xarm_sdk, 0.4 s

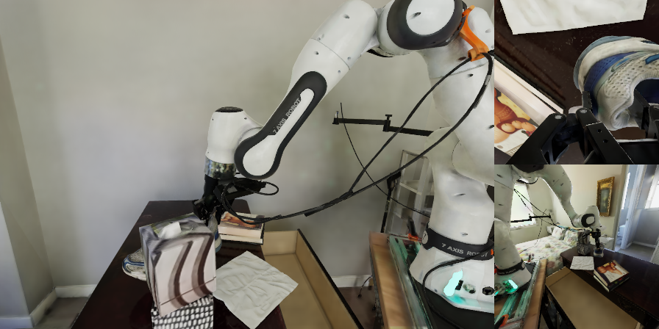R 617 103 143, 19 -7 -98, 44 90 2, 42. Camera 294 672 513, 34 -90 -27, -93 -36 4
arm.set_servo_cartesian([617.4, 102.9, 143.3, 178.6, 11.6, 153.6])
arm.set_gripper_position(402)

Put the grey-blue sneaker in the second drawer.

arm.set_servo_cartesian([597.3, 41.1, 198.7, 178.1, 12.1, 154.9])
arm.set_gripper_position(21)
